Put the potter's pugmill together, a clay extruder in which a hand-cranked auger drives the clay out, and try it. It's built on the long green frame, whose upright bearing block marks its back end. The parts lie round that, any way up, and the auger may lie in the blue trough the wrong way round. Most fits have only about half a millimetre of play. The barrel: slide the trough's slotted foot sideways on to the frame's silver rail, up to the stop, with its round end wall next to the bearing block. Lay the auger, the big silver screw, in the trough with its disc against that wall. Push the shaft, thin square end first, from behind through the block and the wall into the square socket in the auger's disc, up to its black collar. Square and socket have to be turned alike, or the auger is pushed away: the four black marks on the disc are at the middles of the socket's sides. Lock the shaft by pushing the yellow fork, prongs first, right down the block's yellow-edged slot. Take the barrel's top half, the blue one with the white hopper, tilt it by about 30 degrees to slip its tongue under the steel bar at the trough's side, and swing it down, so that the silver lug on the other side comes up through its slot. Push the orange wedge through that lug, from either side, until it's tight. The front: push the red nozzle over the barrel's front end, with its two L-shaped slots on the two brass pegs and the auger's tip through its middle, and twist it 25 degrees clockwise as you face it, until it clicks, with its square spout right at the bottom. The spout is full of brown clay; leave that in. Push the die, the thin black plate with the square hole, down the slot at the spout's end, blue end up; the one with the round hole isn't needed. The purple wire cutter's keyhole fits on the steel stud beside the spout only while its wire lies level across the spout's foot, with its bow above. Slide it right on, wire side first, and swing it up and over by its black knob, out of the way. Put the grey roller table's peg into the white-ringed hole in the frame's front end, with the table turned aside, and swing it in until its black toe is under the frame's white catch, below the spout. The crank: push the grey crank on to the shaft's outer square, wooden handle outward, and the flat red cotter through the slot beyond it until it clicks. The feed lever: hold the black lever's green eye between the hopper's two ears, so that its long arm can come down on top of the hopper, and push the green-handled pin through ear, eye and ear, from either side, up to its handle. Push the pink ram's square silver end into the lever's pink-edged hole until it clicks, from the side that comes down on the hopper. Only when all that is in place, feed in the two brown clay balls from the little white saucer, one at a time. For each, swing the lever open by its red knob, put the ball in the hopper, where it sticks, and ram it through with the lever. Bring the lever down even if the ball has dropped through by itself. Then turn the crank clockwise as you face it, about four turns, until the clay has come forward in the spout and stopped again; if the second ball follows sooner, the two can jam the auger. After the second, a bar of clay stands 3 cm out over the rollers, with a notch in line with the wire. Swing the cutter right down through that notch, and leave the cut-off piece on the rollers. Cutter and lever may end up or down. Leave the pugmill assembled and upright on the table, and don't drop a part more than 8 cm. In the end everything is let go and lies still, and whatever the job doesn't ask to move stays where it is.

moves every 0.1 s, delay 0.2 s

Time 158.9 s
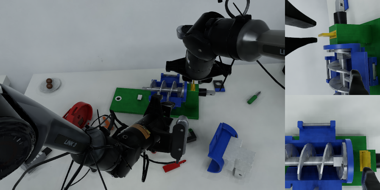C546 R527605367508588547599500484014 L512616351552536578490593464035

R511471449485473494500
R527477442485467492513
R539486441486464491513
R545500443487462491517
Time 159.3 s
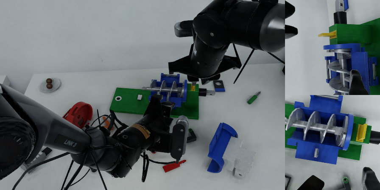C546 R528596354502592538600496506017 L512616351552536578490593464035

R544509443488461491511
R534518443488460495515
R526524443488460498510
R516529450489464501508
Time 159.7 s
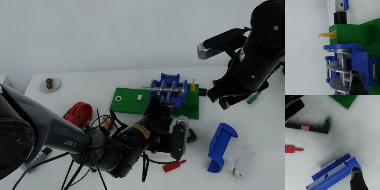C546 R542594335498597524587491548039 L512616351552536578490593464035

R509531458491467502500
R504527475495476502500
R501523489499483502500
R500514499501492502500
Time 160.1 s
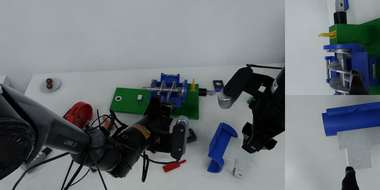C546 R549603317492599507561499580048 L512616351552535578490593464035

R499507503502498501500
R499503504
R500502504
R500502504
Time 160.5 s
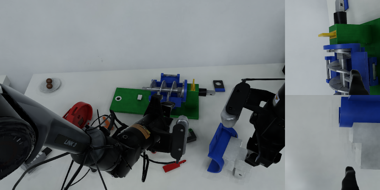C546 R549607314490599505551501586048 L512616351552536578490593464035

R500502504
R500502503
R500502502
R501502501
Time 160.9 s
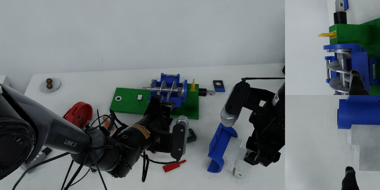C546 R549607315489599506551500586048 L512616351552536578490593464035

hold
hold
hold
hold
hold
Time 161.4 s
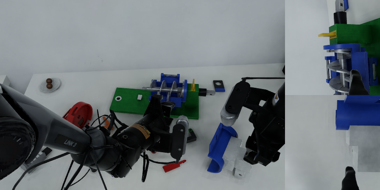C546 R549607316489599507552500585048 L512616351552536578490593464035

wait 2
R499508501
R498515502
R498514502
R497513502
R497512502
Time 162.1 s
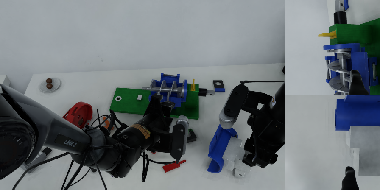C546 R549610316490599506552500585048 L512616351552536578490593464035

R497512502500500501500
R497510502
R497508501
R497508501
